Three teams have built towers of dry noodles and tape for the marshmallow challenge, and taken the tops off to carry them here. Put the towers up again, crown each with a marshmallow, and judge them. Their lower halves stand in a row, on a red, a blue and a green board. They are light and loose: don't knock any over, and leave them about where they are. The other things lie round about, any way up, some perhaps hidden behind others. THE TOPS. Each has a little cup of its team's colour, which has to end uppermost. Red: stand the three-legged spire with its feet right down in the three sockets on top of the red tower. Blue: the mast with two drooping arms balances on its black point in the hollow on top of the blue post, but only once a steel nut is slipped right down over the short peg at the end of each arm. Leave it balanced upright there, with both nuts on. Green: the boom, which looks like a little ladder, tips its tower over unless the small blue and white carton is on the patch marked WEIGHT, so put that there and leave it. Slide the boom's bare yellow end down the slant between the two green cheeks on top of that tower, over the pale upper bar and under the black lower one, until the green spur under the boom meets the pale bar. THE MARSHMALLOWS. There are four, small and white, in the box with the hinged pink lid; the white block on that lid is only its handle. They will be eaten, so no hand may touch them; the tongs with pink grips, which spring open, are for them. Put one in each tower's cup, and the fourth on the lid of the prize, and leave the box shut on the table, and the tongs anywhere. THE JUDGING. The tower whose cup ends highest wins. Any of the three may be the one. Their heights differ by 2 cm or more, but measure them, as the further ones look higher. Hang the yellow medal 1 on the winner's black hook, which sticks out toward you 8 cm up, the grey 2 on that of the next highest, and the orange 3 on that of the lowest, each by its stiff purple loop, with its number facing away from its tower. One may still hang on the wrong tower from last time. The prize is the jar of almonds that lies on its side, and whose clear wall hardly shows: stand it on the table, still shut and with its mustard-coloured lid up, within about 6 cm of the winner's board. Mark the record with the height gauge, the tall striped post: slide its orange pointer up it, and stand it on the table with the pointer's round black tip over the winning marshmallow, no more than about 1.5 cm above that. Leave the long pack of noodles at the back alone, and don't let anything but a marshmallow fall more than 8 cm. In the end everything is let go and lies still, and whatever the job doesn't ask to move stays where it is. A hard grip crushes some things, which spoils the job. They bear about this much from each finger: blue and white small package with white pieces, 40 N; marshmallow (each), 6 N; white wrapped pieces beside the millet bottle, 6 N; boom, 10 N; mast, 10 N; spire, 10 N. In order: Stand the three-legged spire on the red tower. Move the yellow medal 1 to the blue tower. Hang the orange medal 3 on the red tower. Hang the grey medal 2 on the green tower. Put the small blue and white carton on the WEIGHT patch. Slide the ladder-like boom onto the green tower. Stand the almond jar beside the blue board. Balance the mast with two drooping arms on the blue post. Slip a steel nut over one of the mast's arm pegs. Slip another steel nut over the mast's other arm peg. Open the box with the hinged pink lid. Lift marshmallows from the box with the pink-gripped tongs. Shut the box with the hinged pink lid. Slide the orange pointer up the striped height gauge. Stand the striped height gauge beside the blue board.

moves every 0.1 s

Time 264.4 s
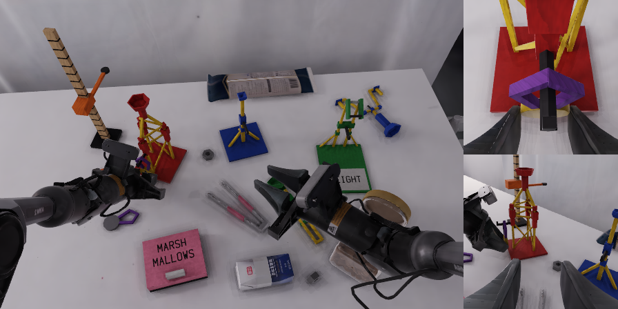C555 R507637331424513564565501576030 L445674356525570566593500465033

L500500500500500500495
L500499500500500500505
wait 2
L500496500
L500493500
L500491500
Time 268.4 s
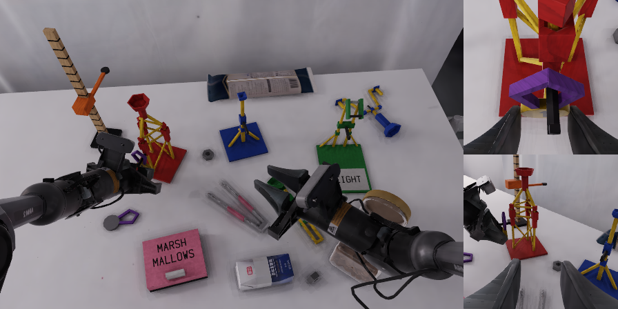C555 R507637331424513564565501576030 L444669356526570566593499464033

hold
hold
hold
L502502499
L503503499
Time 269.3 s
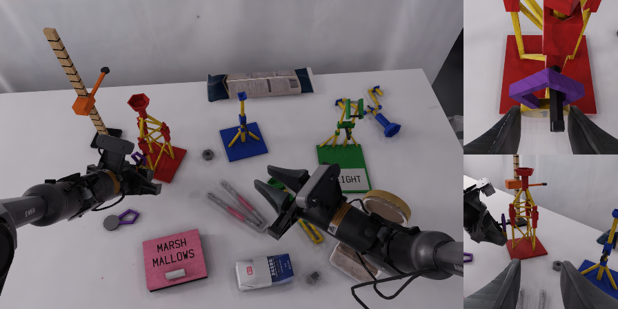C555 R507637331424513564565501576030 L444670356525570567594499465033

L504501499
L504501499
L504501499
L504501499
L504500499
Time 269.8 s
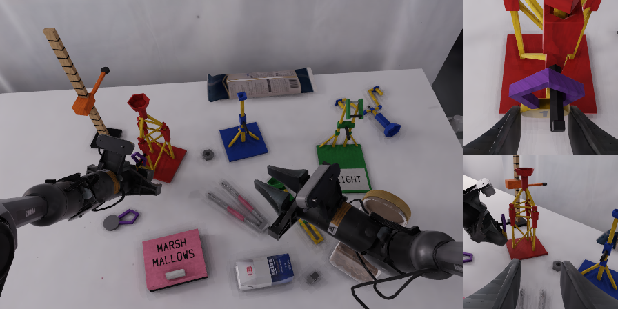C555 R507637331424513564565501576030 L444671356525570566594499465033

L504500499
L504500499
L504500499
L504500499
L504500499
L504500499
L504500499
L503500499
hold
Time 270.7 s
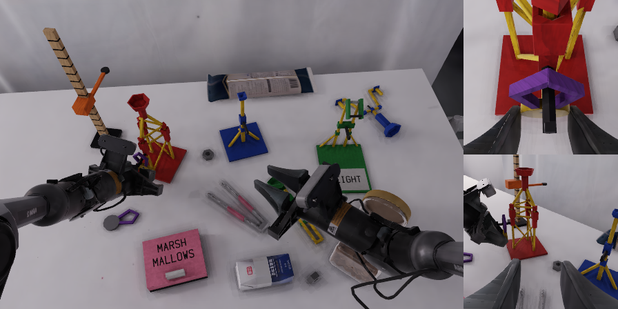C555 R507637331424513564565501576030 L445671356526570566593499465033

hold
hold
L498500496
L495500492
L494499489
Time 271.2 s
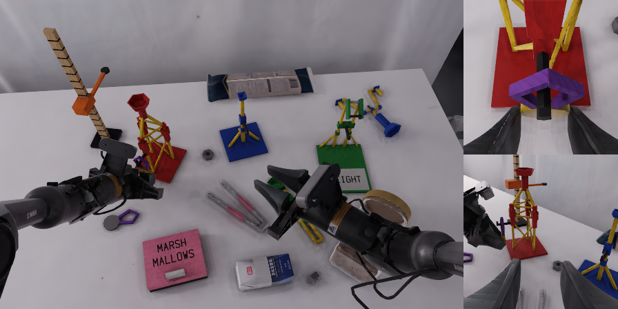C555 R507637331424513564565501576030 L445672353526571565593498464033

L493496489
L492495491
L492495492
L493495494
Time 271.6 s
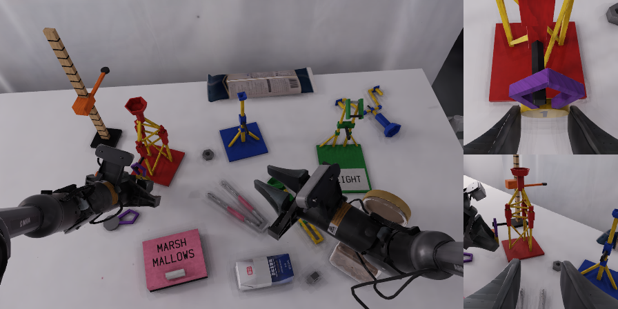C555 R507637331424513564565501576030 L444672349527571565593498463033

L493496494
L493496495
L494495497
L494495497
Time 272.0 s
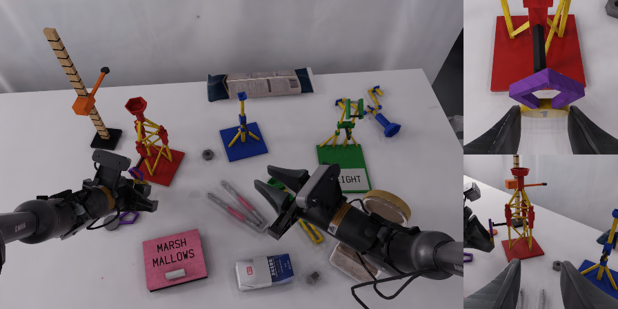C555 R507637331424513564565501576030 L443672347527571565593498463033

L495495497
L495495499
L496495501
L496495502
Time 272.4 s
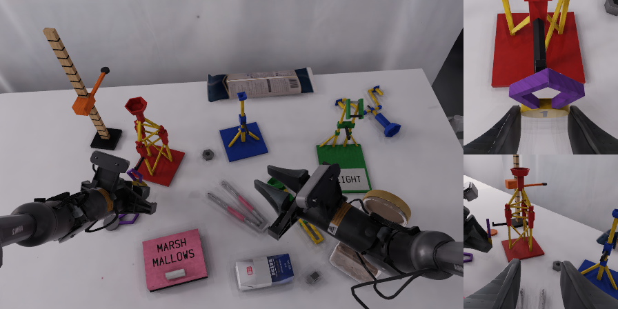C555 R507637331424513564565501576030 L443672346527571565593498463033

L497496502
L497496502
L497496502
L497496502
L497496502
L497496502
L497496502
L497496501
L497497501
L498497501
L498497501
L498497502
L498497501
L498497502
L498497502
L498497501
L498497501
L498497501
R512498503501504496500 L495496492
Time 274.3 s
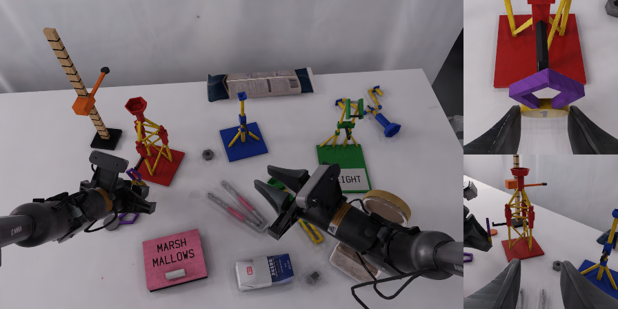C555 R507637331424513564565501576030 L442671346527571565593498464033

R523497506502509492500 L492495483
R539496508502515488500 L496491475499500503500
R550495509502519485500 L502486472498499507500
R562496508500523484500 L514476481498497511500
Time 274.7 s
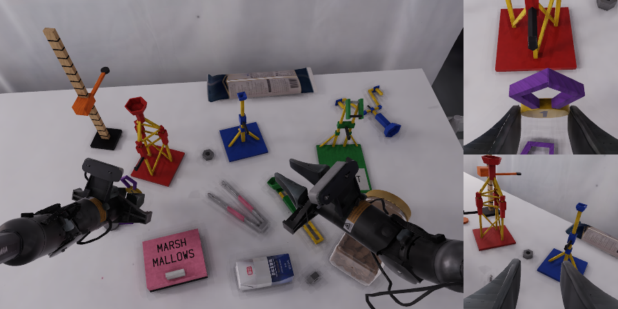C555 R519636334437520575575489566030 L443667339524572566593501464033

R568497507498525483500 L524472489498494514500
R572498503495526485500 L535469501499491513500
R574499500494526486500 L541466509500489512500
R574500495491526489500 L548473519501487508500
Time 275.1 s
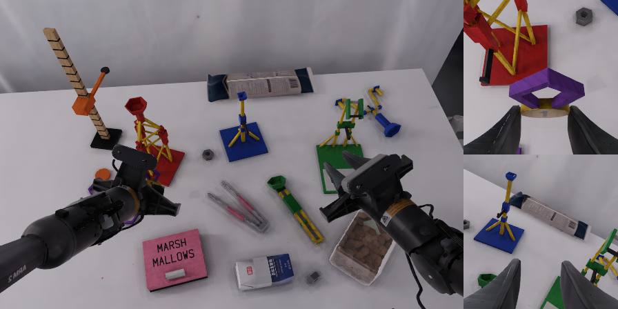C555 R542634336465530588587476543030 L456657340510575566594514470033

R573500491489526492500 L553481525501486506500
R569500485487526496500 L555496529501484502500
R566498482486525499500 L556504531501483501500
R558494477485522504500 L555511528502481498500
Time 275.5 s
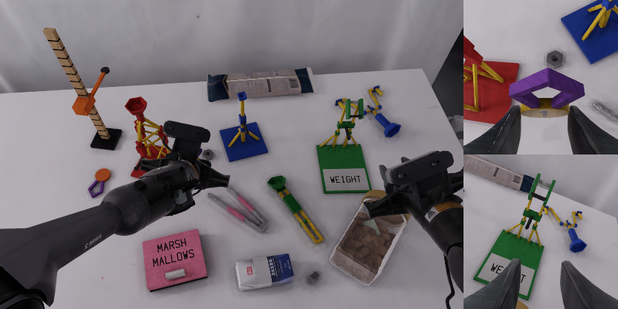C555 R565635332493545589595475520030 L476655350500574567598515484033

R551491473485520509500 L555514525503479496500
R538491467486514512500 L554518519503478494500
R526492463487508514500 L553520516504477493500
R511492464491502514500 L546522513504478492500
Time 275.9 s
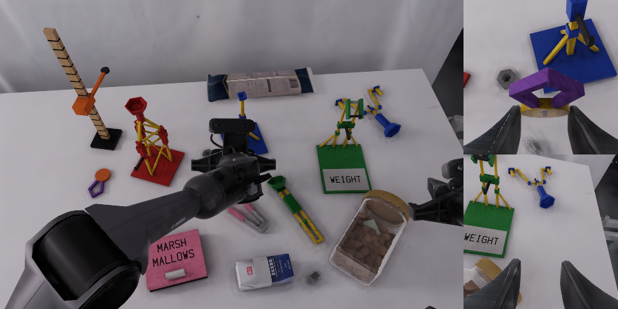C555 R581633322504559581599487504030 L495662357490572569600508506033

R501493467494499512500 L540522511504479491500
R495493473498496509500 L525519516503483494500
R493493478500496507500 L512515521502487496500
R492493484501495505500 L501509523501492498500
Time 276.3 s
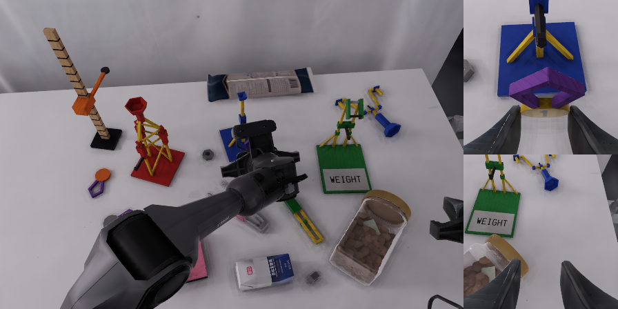C555 R582632313498563578600497505030 L505670363485571569598500521033

R491495487501496504500 L496504522501495499500
R491496492501496503500 L492501516501497501500
R492497496501497502500 L493499510501498502500
R494498498 L495499504
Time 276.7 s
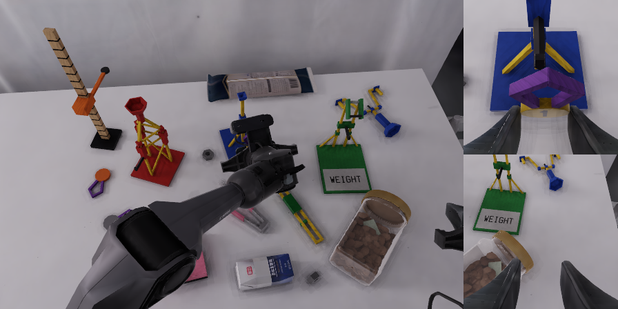C555 R581631311496562578600498507030 L504671367485571569597498523033

R495498499 L496498503
R495499500 L496498503
R494499500 L496498502
R494499500 L496498502
R495498500 L495498502
R496498500 L495498502
R496498500 L496498502
R495498500 L496498502
R495498500 L495498502
R495498500 L495498502
R495498500 L492498507500497503500
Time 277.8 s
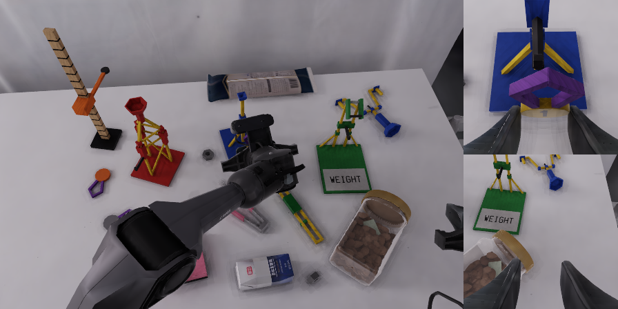C555 R581631310496562578600498507030 L504671367485570569597498523033

R495498500 L488498512500495504500
R495498500 L487498516501495504500
R495498500 L487498517500496503500
R496499500 L489498517500498502500
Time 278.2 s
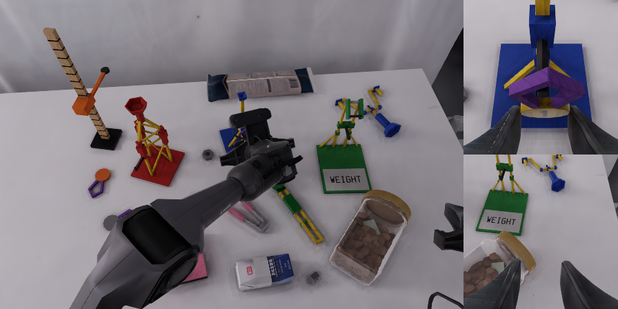C555 R581631310495561579600499507030 L502671371482570569597500525033

R498499500 L490498516
L492499511
L494503507
L495505503
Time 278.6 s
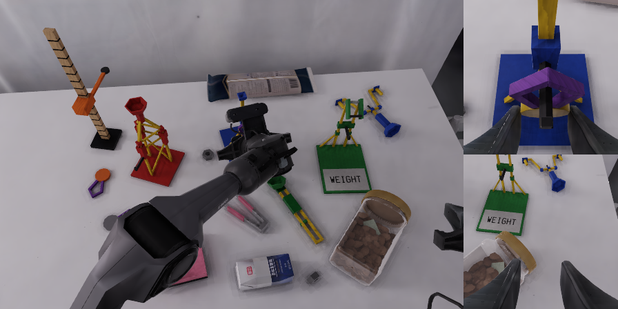C555 R581631310494561579600499508030 L501671374482570569597500525033

L496505502
L496505502
L496505503
L499504502501499500500
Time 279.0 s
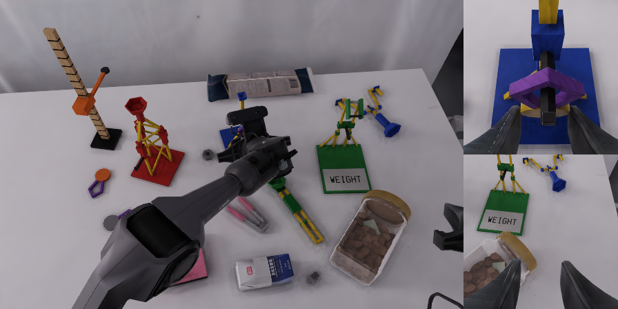C555 R580631310494561579600500508030 L501673374482571568597501525033

L501503501501500499500
hold
hold
L498499501
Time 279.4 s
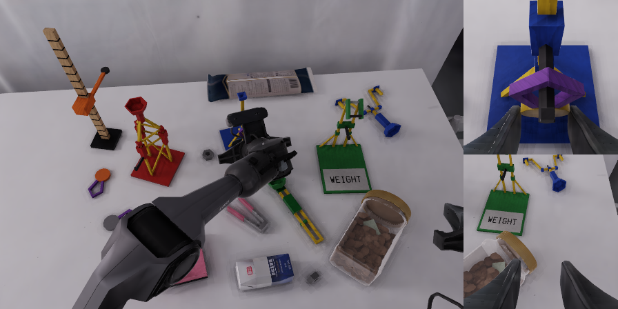C555 R580631310494561579600500508030 L501674374483571568597500525033

L498499501
L498499501
L498499501
L498499501
L498499501
L499499501
L498499501
L499499501
L499499501
L498499501
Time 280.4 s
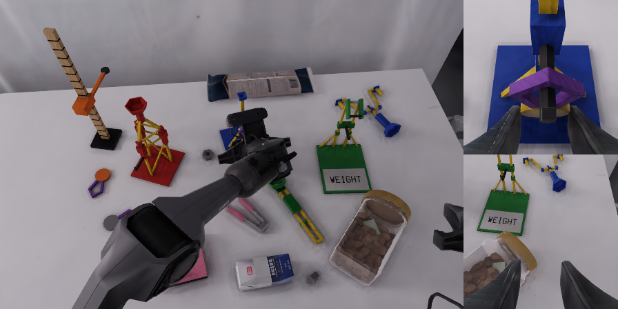C555 R580631310494561579600500508030 L501674374483571568597500525033

L498499501501500501514
L499499501501500501512
L499498501501500501507
L499497502
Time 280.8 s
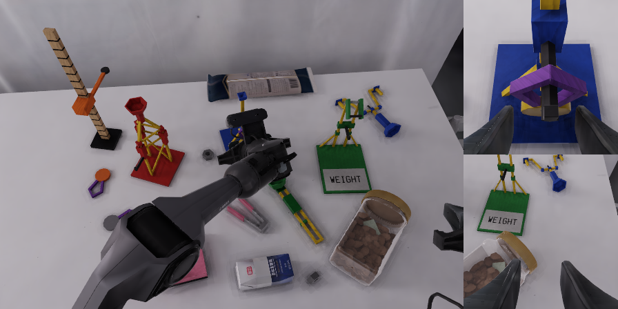C555 R580631310494561579600500508030 L501675374482571568597500525044

L499497502
L499497502
L499497501
L499497501
L499498501
L499498501
L499498501
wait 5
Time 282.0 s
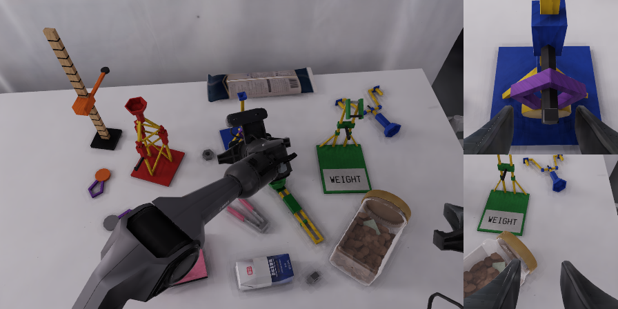C555 R580631310494561579600500508030 L501674374482570569597500525044

L502492492500500500509
L504484484500500500509
L502473475499500500505
L502465468498500500500
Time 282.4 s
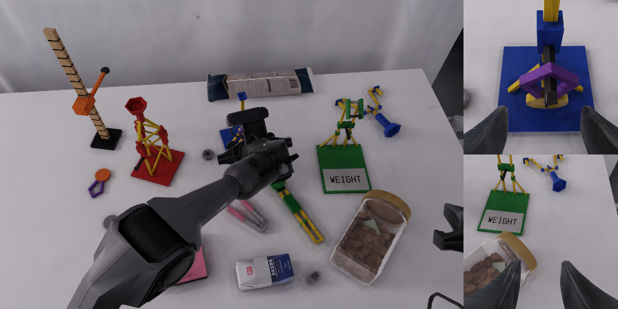C555 R580631310494561579600500508030 L501669370483570569597500524052

L485457467493500501500
L469453468489500502500
L454455470484503503500
L443459473481505503500
